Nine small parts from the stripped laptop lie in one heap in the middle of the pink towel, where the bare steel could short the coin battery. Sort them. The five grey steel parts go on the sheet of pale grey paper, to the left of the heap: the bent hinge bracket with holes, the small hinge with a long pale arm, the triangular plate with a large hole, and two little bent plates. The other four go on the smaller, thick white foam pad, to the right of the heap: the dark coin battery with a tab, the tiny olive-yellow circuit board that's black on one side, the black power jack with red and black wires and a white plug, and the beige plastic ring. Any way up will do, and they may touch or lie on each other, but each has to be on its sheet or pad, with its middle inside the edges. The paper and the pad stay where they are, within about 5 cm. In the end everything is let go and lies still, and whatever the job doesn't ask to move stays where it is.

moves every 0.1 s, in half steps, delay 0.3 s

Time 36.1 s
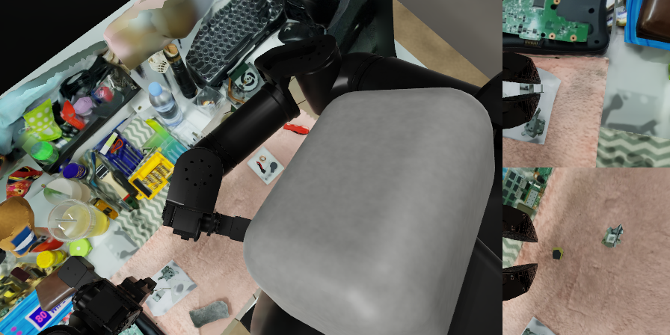C577 R462712263483598504479500402029e530627315 L437717221500600501558499581011e430597157

R504528498e507518487 L497502494
R501516499e507516490 L497502494
R501508496 L497502494
R500502497499500501471 L497502494497500500514
R501500499500500500471 L498502496497500500508
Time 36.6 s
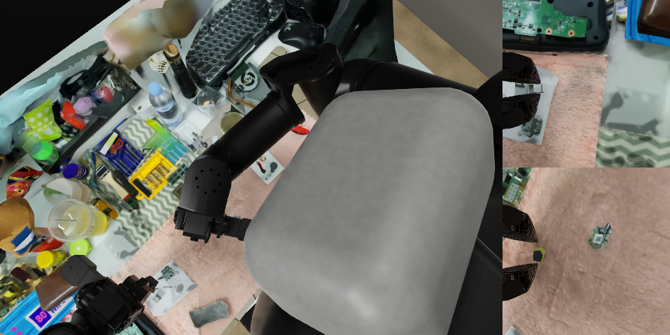C577 R465720263483598504480501402029e533630314 L437718222501600501558499581011e429598158

R501502501500500500480 L500500500500500500506
R501502501500500500482 L503498506
R500502500500500500482 L502498504
R500500500500500500482
hold
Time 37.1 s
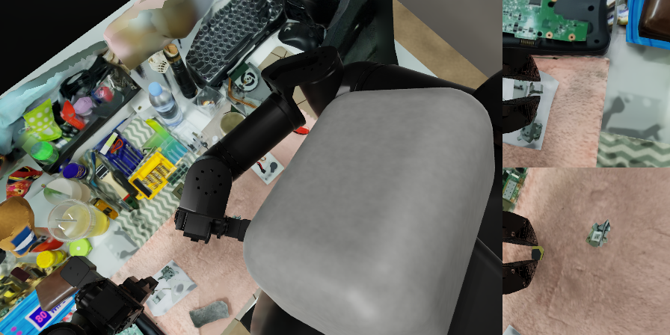C577 R464720263483598504480500402018e533631313 L436719220500600500558500581019e429598158

R500484500
R500468500
R503434506 L499482501
R509412511 L499466501
R540436542499506501490 L521452519
R573470572499514501490 L545446533
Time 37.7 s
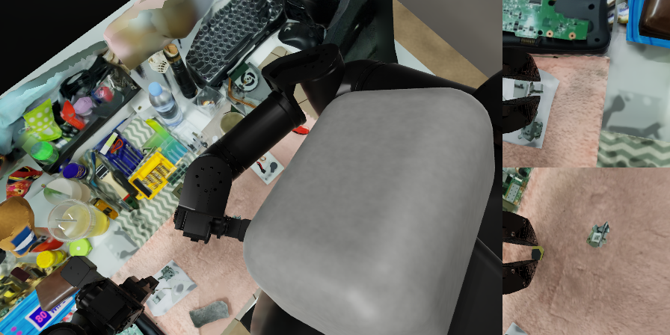C577 R465716263484599504479501402018e535631315 L437718220501600500558500581019e429598158

R596496591500516500490e618514564 L579466553500502500507
R597500583500514500490e623508553 L592488562500502500507
R598502582500516500490 L611502566503502497510
R597500586500516500490 L613504560500502497507
R599500585499516501490 L612504559500502497509e503588562
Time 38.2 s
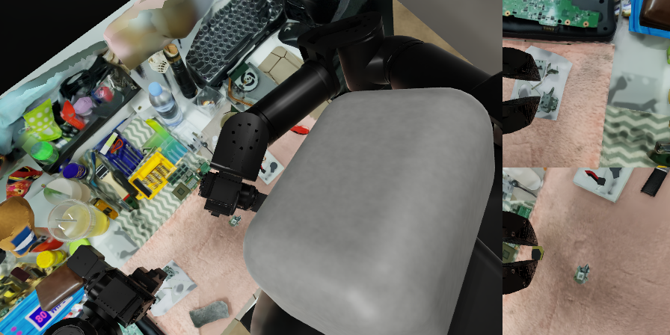C577 R481707278484598505471500404018e552629328 L446709228499600499557501582021e429599159

R596500588499516501490 L610502563500504497506e513596566
R578500569500512500490 L609502565501502496508
R558500553500510500490 L611500569503502497506
R528498520e540494498 L608502563501502499508
R509498508e515504495 L610504560500502497506
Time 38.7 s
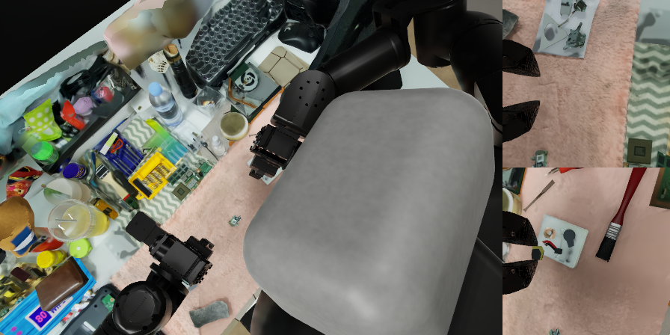C577 R505708300484598508458500409018e581624338 L471710243499600499558501582033e429617175

R498498496 L586504546499502499506
L564502534
L530502514e505504542
R497496500 L509500505
hold
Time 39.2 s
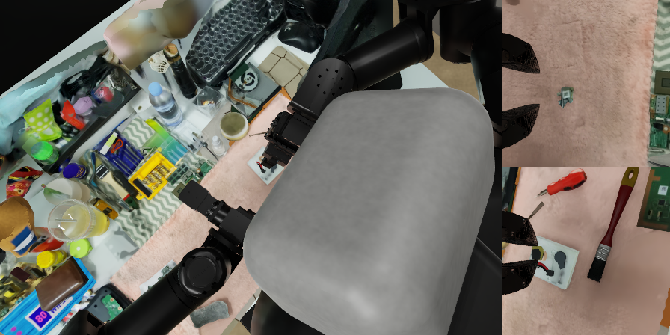C577 R510708305485599508455500411018e589621338 L495710257500600500558500581042e436635194

hold
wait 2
R500524497 L486510509
R498546496 L473518521
R504550493 L462522527
R505540494 L459520530501502501500e478472521
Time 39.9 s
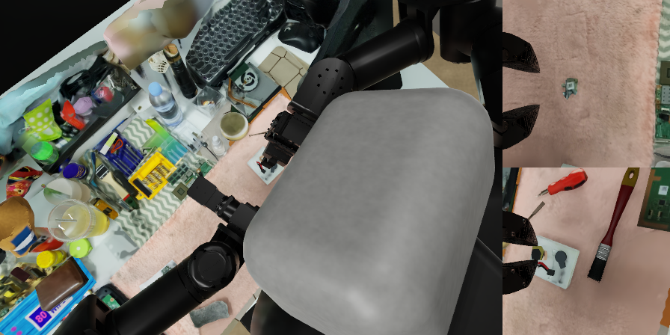C577 R510708305484598508455500411018e589622338 L497710259500600499559500581043e437635199

R504522496 L472530518e483476522
R504510496 L483538506
R503504497 L498534496
R504504498 L500524497
R504504498 L503514497
